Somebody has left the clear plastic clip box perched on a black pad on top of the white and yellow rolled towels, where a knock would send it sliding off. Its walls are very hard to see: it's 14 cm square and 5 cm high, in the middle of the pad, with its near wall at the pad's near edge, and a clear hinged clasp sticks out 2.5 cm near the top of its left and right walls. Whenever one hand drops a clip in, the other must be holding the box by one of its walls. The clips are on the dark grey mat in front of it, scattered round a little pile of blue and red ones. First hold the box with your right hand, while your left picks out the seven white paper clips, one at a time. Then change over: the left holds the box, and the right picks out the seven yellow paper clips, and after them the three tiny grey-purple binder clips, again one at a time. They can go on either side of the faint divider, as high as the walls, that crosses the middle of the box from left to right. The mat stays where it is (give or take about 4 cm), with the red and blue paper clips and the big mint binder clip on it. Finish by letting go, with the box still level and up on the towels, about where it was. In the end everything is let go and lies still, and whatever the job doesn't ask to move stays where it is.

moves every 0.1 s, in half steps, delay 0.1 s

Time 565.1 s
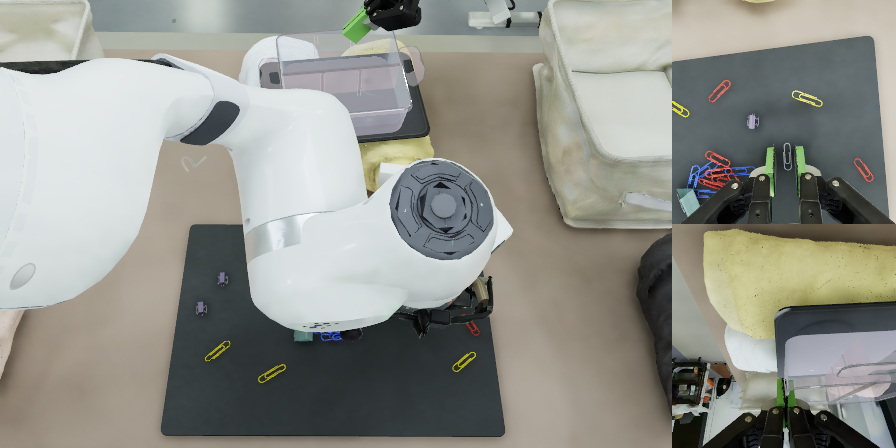C556 R502641413437577489512496401003e581571307 L517672336503594533599501489021e425549271

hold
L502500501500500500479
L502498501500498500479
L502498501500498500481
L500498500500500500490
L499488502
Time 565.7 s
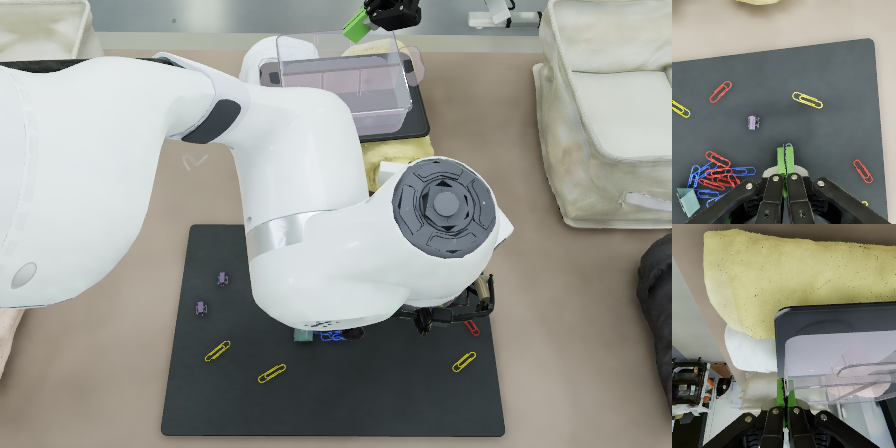C556 R502641413437577489512496401003e581571307 L517671336502594534599501490000e424549271

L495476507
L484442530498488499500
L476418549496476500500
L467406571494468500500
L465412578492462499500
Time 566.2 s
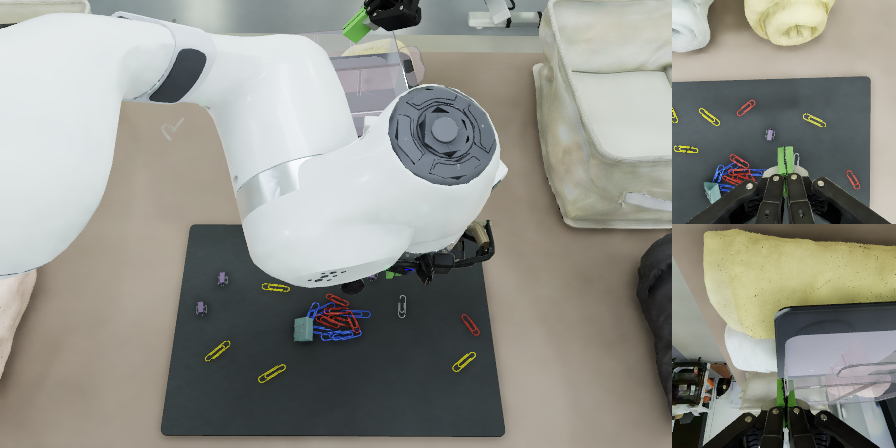C556 R502641413437577489512496401003e581571307 L513656346499595532600500505000e421547270

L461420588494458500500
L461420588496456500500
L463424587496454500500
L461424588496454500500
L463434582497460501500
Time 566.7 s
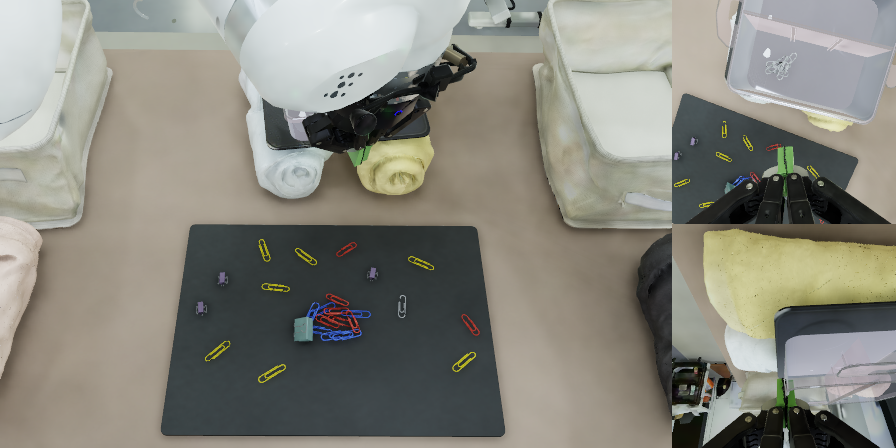C556 R502641413437577489512496401003e581571307 L501636370487596526589500545000e421549275

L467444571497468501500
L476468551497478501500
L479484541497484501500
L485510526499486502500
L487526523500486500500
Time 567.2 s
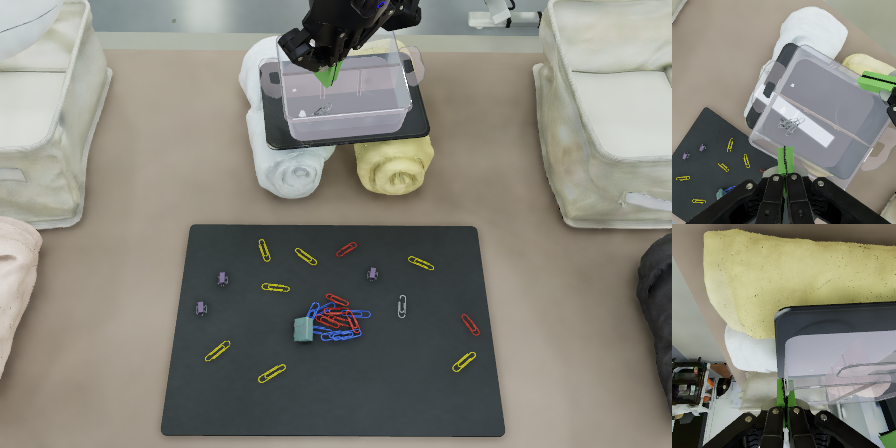C556 R502641413437577489512496401003e581571307 L495629383482596522579501562000e424554282

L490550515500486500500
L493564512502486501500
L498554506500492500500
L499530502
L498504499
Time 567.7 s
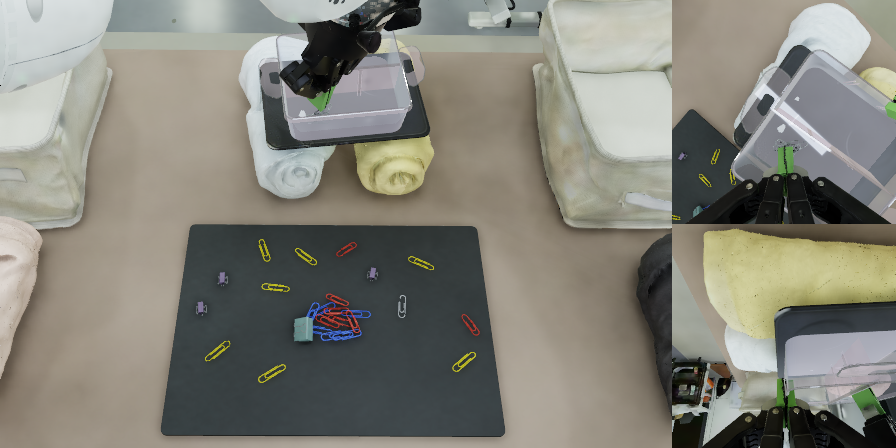C556 R502641413437577489512496401003e581571307 L493642387479596520572502569000e426557286

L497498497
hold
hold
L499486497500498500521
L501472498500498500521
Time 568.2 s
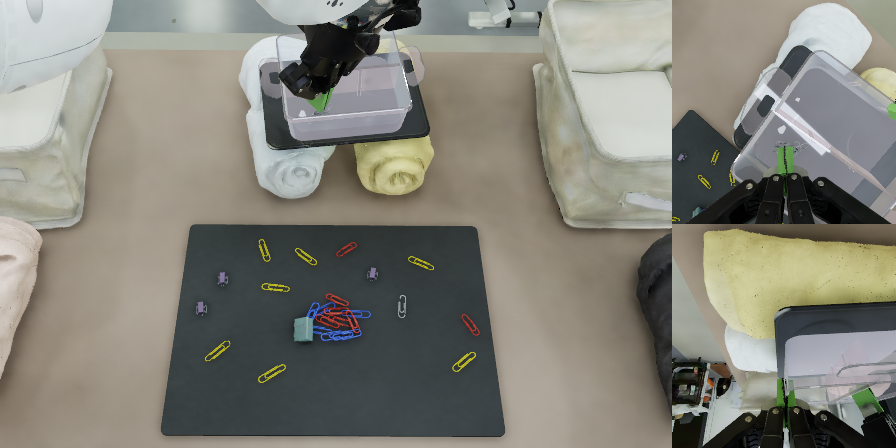C556 R502641413437577489512496401003e581571307 L493642387479596520572501569001e426557286

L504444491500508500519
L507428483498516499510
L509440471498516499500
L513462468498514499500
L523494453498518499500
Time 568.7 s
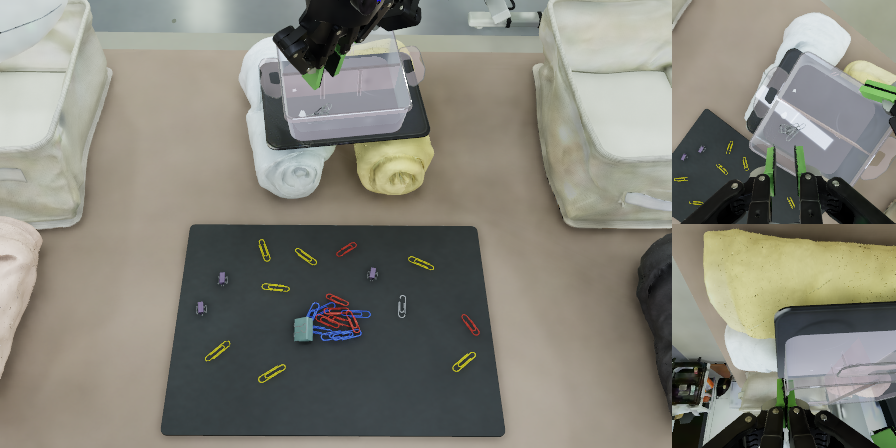C556 R502641413437577489512496401003e581571307 L495628382481596522579501561021e423552281

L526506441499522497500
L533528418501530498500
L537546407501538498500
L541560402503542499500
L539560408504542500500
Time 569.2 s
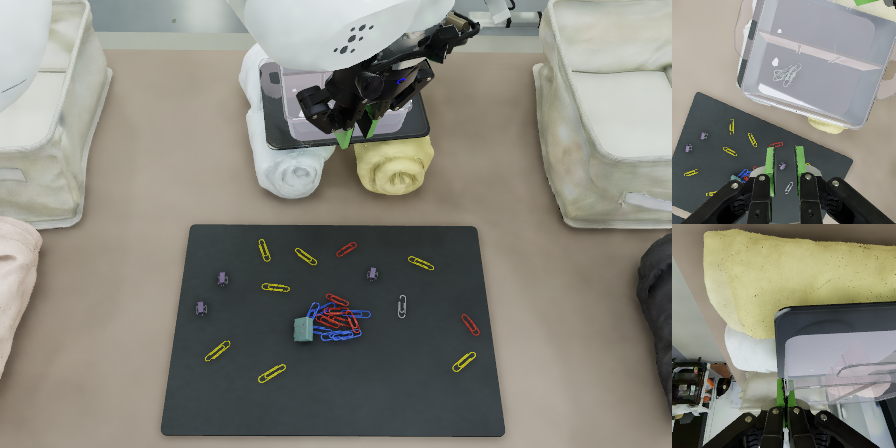C556 R502641413437577489512496401003e581571307 L505636361490596526594501534021e420547272

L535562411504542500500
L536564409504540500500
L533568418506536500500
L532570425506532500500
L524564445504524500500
